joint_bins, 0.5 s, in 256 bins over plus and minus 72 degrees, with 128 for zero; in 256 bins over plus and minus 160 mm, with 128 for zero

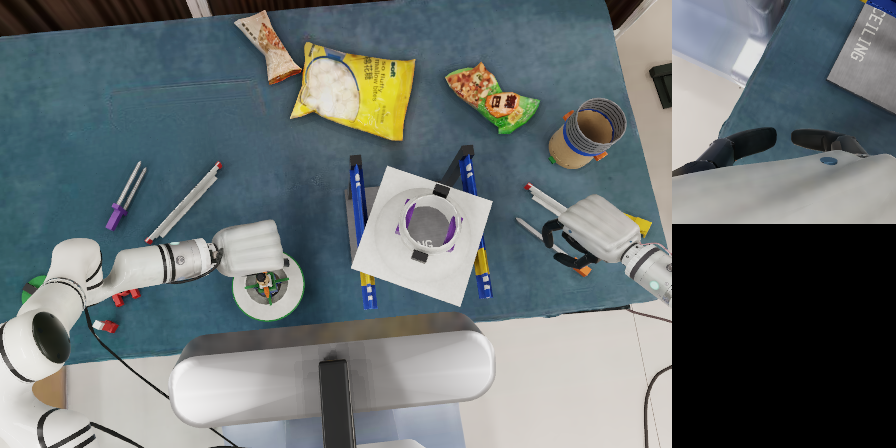R joints 26 -41 0 -81 61 -59 -138, 330 -387 170, -18 38 -91, 90 44 0, 12, tips 3 103 113, -13 117 145, -18 69 92, -34 75 80, -50 77 69. L joints -79 -72 23 -70 115 65 -21, 362 103 129, -19 -3 -98, 9 -100 1, 21, tips -2 99 116, 17 120 145, 20 69 88, 37 74 78, 53 78 69. Camera 199 -6 1119, 22 -3 -97, -11 -99 0

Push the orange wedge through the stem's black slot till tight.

128 128 128 128 128 128 128 41 128 128 128 128 128 128 128 128 128 128 128 128 128 128 128 129 132 126 120 124 126 138 150 129 125 133 128 136 129 128 128 128 128 128 128 128 128 128
